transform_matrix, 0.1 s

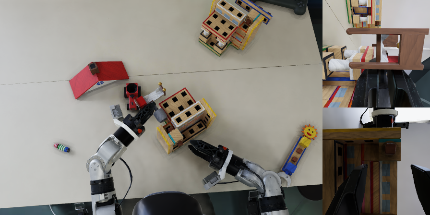R 225 -87 126, 52 85 -2, 3 0 100, 51. L 347 17 123, 70 -72 1, 0 2 100, 10. Camera 69 12 950, 31 -2 -95, -8 -100 0
right matrix: -0.855 0.027 0.518 0.225 0.519 0.001 0.855 -0.087 0.023 1.000 -0.015 0.126; gripper: 0.051
left matrix: 0.719 0.004 0.695 0.347 0.695 0.019 -0.719 0.017 -0.016 1.000 0.011 0.123; gripper: 0.010

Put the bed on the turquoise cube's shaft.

right matrix: -0.855 -0.008 0.519 0.223 0.519 0.009 0.855 -0.080 -0.012 1.000 -0.004 0.127
left matrix: 0.719 -0.005 0.695 0.347 0.695 0.019 -0.719 0.016 -0.010 1.000 0.017 0.126; gripper: 0.000
